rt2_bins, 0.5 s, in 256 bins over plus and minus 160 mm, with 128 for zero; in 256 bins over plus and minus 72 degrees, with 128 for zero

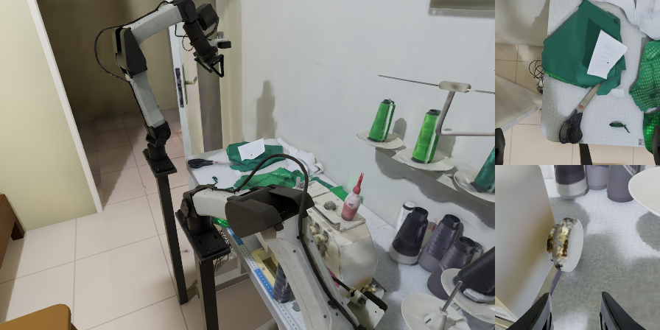R 191 -607 89, 88 29 -37, 27 -96 -11, 34. L 278 269 396, 45 -1 -89, 2 -100 2, 98. Camera -180 -806 659, 42 75 -51, 87 -49 0

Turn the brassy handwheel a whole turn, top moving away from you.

0 128 128 128 128 128 128 165 128 128 128 128 128 128 0
